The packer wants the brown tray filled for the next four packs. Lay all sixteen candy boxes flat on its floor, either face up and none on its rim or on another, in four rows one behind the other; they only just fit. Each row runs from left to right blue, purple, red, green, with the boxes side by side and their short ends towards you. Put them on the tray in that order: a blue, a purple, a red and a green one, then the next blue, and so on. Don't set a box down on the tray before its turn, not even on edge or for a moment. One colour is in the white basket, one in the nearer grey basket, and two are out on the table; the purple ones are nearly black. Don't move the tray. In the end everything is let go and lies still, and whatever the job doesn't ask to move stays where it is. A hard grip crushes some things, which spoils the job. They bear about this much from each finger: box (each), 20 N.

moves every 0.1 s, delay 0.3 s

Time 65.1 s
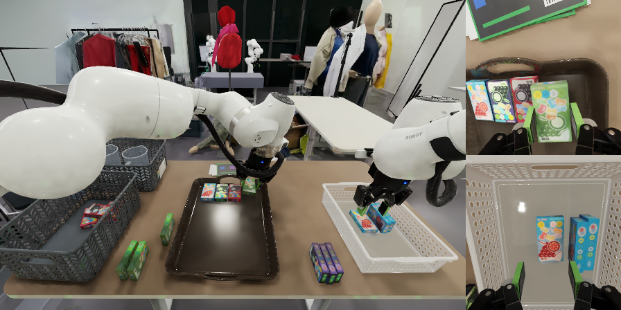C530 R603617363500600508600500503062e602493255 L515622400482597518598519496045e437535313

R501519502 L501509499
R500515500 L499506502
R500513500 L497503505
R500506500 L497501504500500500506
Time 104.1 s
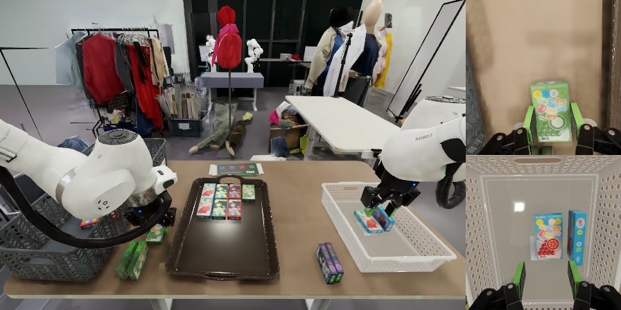C530 R608616361500600509600499503058e603493252 L442631357500599517600500499045e403495262

L517464502500501504500
L527476506500501504500
L529487509499500503500
L531497510499500503500
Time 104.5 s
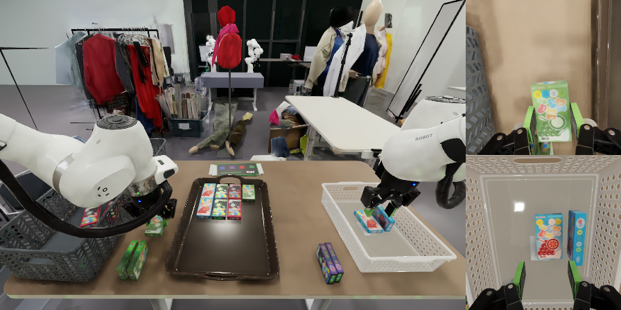C530 R608616361500600509600499503058e603493252 L445621358499598518600502499045e402495258

L532499511
L532498510500500503500
L531499509
L532500510500500503500
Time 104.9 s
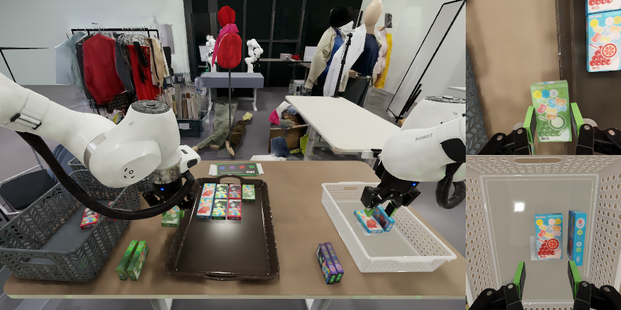C530 R608616361500600509600499503058e603493252 L459617362494598518600506498045e406496264

L532501510500500503500
L532501510500500503500
L532500510500501503500
L531500510500501503500
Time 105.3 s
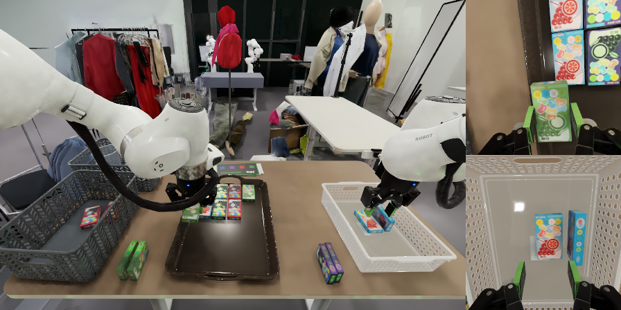C530 R608616361500600509600499503058e603493252 L471617366492598518600509498045e409498273

L532500510500500503500
L532500510
L532500511500500503500
L532500510500500503500
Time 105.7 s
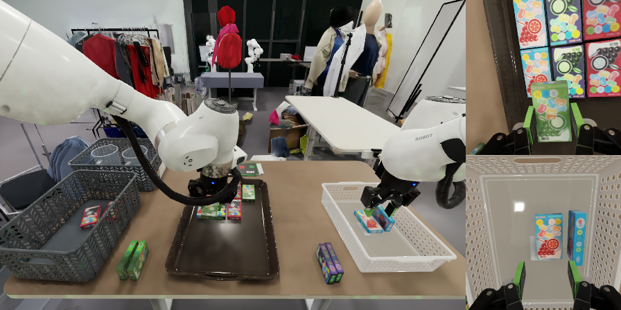C530 R608616361500600509600499503058e603493252 L484618370488598518599512497045e415502283

L533500510500500503500
L529500509500500503500
L523500509
L519499507500500502500
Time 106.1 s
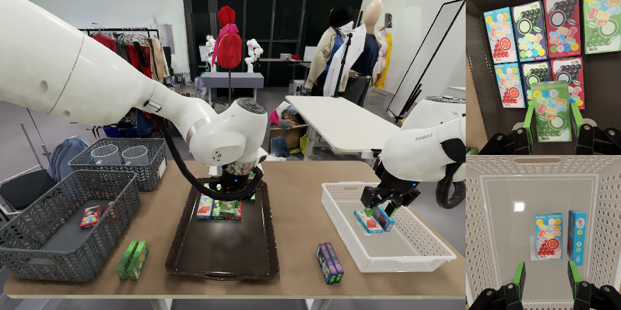C530 R608616361500600509600499503058e603493252 L498619374486597518599515497045e421509293

L510499503
L508499502
L509498502500501502500
L511499503
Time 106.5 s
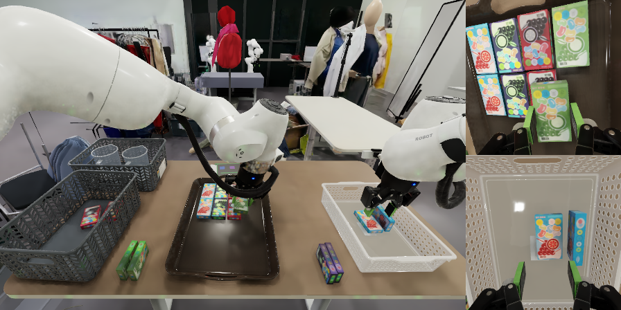C530 R608616361500600509600499503058e603493252 L507620377483597518598518496045e428515298

L509499502
L506499502
L506498502
L508499501
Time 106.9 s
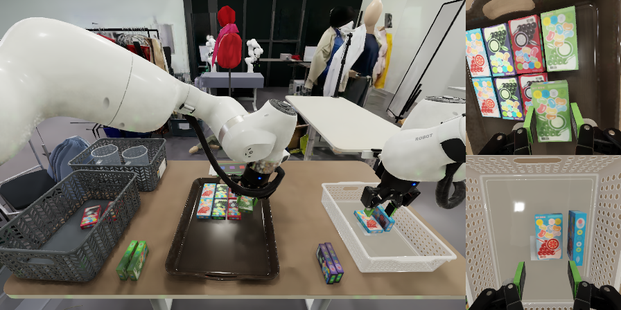C530 R608616361500600509600499503058e603493252 L511620378482597518598519496045e431518300

L507499501500500502500
L503498501
L502498500
L500498499
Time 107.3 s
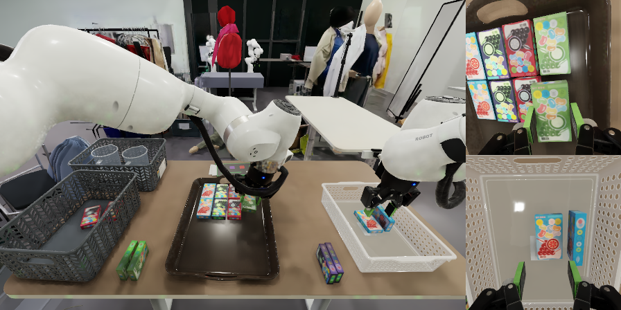C530 R608616361500600509600499503058e603493252 L513621379481597518598520496045e433520301

L500498499
L500498499
L500498499
L500498499
L499498499
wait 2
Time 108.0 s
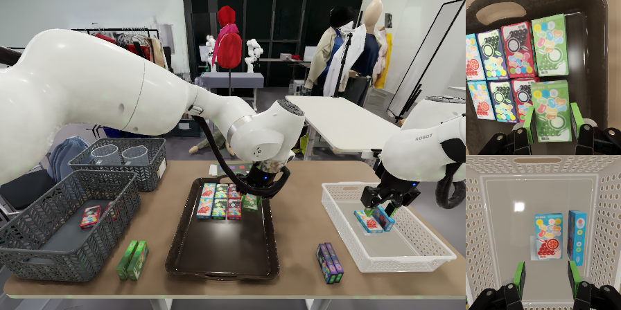C530 R608616361500600509600499503058e603493252 L514620379480596518598521496045e434521302

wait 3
R499505508500499500506 L501507498501499498500
R498510515500498500506 L502513497501499497500
R498516519 L502516497
R499516515 L500513499
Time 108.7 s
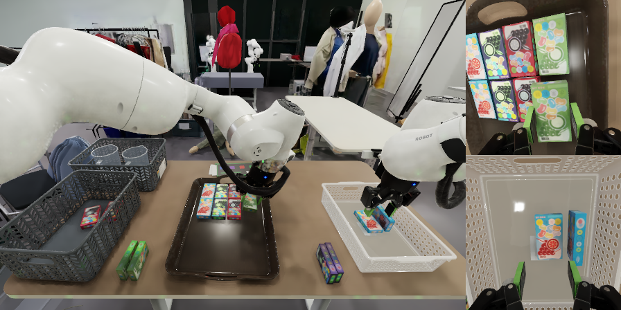C530 R608616361500600509600499503059e603493253 L514620379480596518598521496045e434521302

R500514508 L501511501
R500513503 L501512501
R501513501 L500507504
R500513501 L499503506
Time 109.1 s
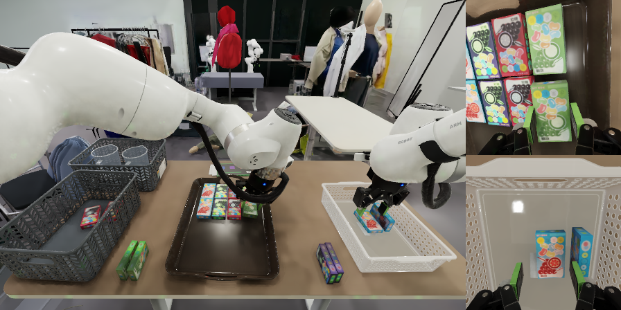C530 R607622367501600508600499505064e603493262 L514626378482597518598518497045e433521302

R500511501 L499500505500500500506
R500509500 L501501502500500500506
R500507500 L501501501500500500505
R500507500
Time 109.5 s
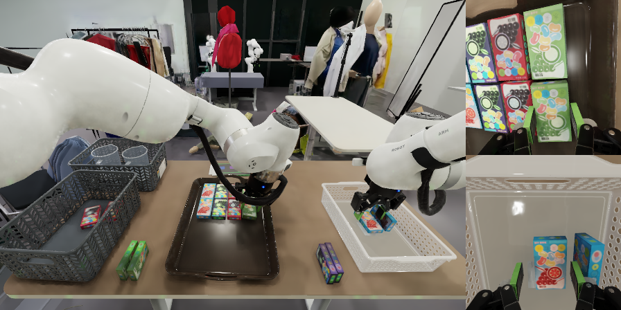C530 R607627368501600508600499505064e603494266 L513628379482597518598518497045e434522303

R499505500 L498493500500500500507
R499502500 L495485500500500500507
R499499500500499501480 L485482499500499500505
R500499500500499501480 L477485497
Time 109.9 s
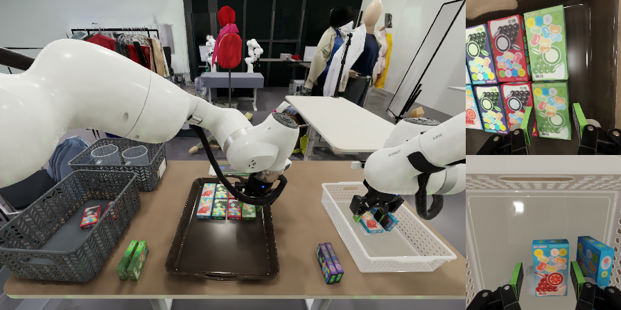C530 R608630368501600508600499505064e603494269 L513628379482597518598518497052e433521302

R500499499500500500484 L472491497499499498500
R500500499500500500494 L473491497
L473491497
R500500500 L475491496500499499500
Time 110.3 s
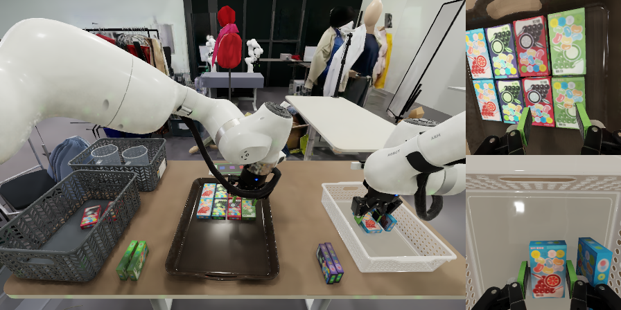C530 R608631368500600508600500505048e603494269 L507621379482597518598519498058e429516299

R497488500 L475491497
R495477500 L473491498500499498500
R487469499 L477492498
R481470498 L481494497
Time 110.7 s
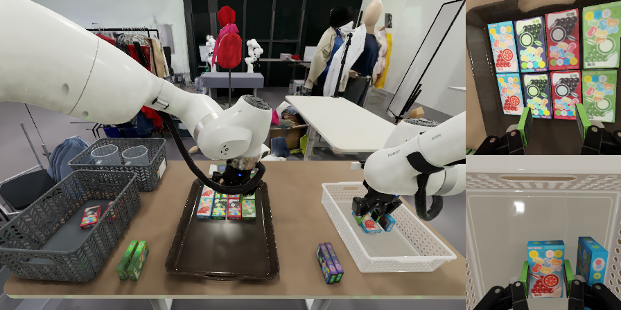C530 R607630368500600508600500505045e602494268 L496617378484597517599517499057e423510294

R478473498 L484495498500500499500
R488483499 L490497499
R488483499500501499500 L488496499
R482480500 L484495498500499499500
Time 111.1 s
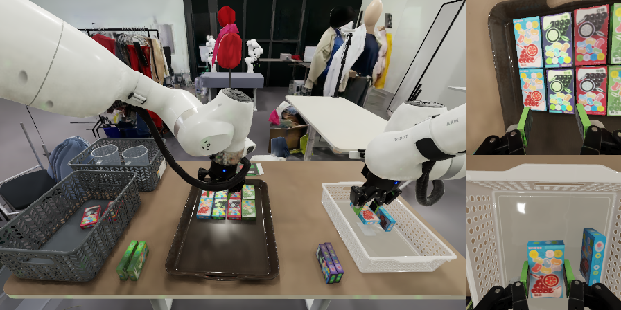C530 R601618367499600509600500506045e602493260 L486614378485597517599515500057e418505289

R477474499500501500500 L481494499
R478478498 L478493498
R477485499 L478493497500500499500
R468488499499501500500 L474491498
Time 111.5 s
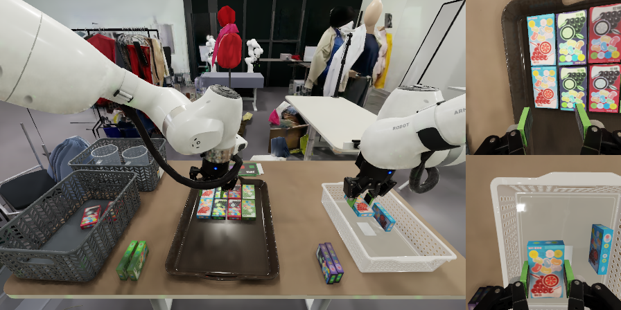C530 R594610367500600509600500505045e602493255 L480612377486597517599514502057e415503285

R467488498 L472490498501499498500
R468494498500502500500 L474492497
R467499499 L474492497500499498500
R466504499 L474492498
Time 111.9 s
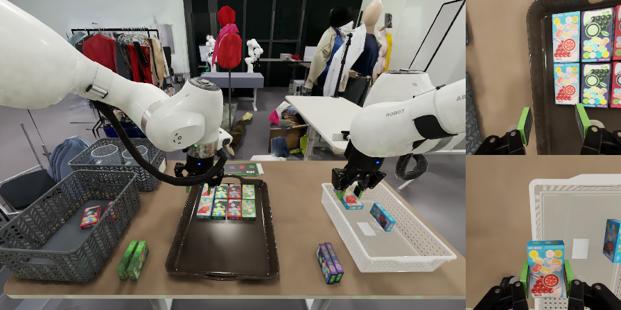C530 R583603366500600508600500504045e601493251 L470608377487598517599513502057e411500279

R467506501 L473491498
R468507500 L474492497500499499500
R467506499500501500500 L474491497
R466506499 L474492498500500498500
